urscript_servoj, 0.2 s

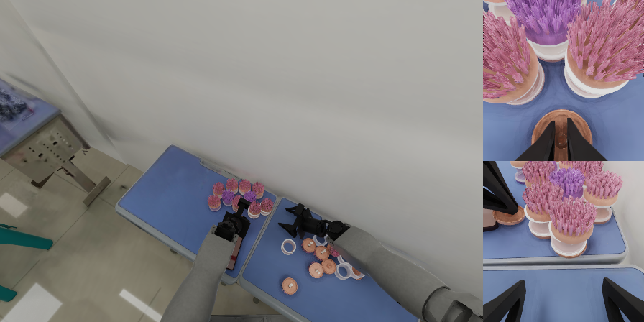R joints -13 -33 52 61 -25 16 26, 504 -118 53, 46 76 -46, 85 -52 0, 66. L joints -2 5 -20 -70 -4 29 10, 506 54 23, 53 -29 -80, -47 -88 1, 10. Torso joints -100. Base. Camera 161 61 972, 56 -1 -83, -1 -100 0
servoj([-0.2253, -0.5702, 0.9142, 1.0619, -0.4353, 0.2800, 0.4589]) # right
rq_move(67) # right
servoj([-0.0436, 0.0891, -0.3478, -1.2272, -0.0761, 0.5045, 0.1764]) # left
rq_move(226) # left
set_torso([-0.100])
set_base([0.000, 0.000, 0.0000])

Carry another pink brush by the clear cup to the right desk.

rq_move(66) # right
servoj([-0.0436, 0.0891, -0.3478, -1.2315, -0.0761, 0.5041, 0.1764]) # left
rq_move(245) # left
set_base([0.000, 0.000, -0.0001])
